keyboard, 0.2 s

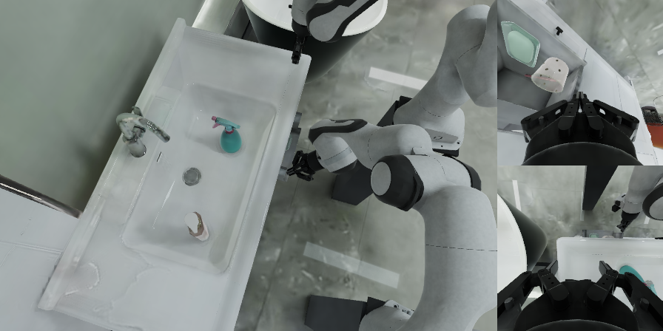R 164 872 726, 0 100 0, -28 1 -96, 85. L 169 1217 427, -66 75 -9, 34 19 -92, 1. Camera 963, 0 94 35, 100 0 0

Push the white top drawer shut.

L> a35 f2 w11 k2 e3 j7 x1
